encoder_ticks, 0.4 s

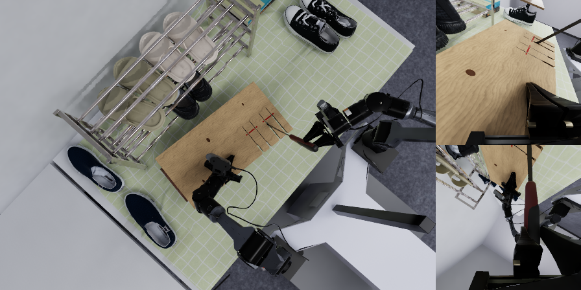R joints 21 63 -49 70 52 60, 206 -46 306, 24 90 -35, -85 2 -53, 30. L joints 2 110 -64 -66 64 111, 360 137 103, 10 -81 -58, -94 -27 20, 0. Camera 328 259 1358, 8 -10 -99, -75 -67 1
2283,2765,1493,2848,2638,2730,30,2068,3304,1323,1300,2782,3310,0

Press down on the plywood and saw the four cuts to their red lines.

2293,2745,1483,2833,2646,2756,0,2064,3311,1327,1305,2768,3307,1
